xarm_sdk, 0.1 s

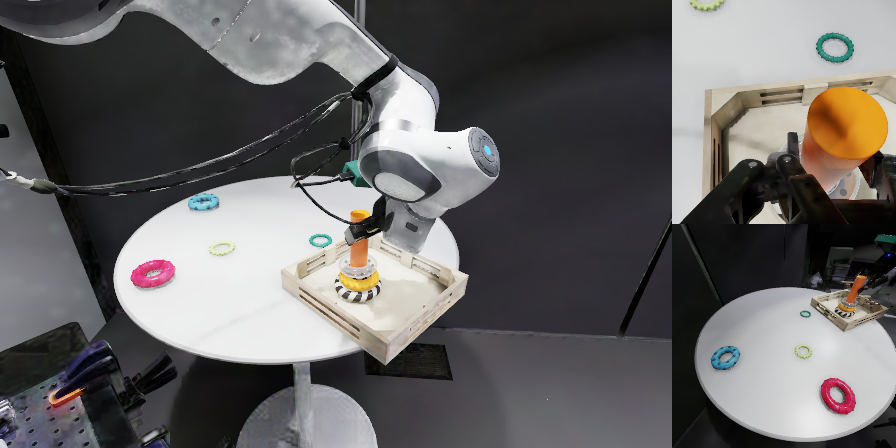R 670 -52 144, 10 70 -71, 99 -14 0, 46. Camera 179 -482 529, 62 62 -48, 72 -70 1
arm.set_servo_cartesian([670.1, -52.0, 143.9, -179.9, -45.2, 81.6])
arm.set_gripper_position(445)

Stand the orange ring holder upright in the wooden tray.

arm.set_servo_cartesian([668.1, -54.4, 146.9, -179.7, -45.0, 81.4])
arm.set_gripper_position(837)
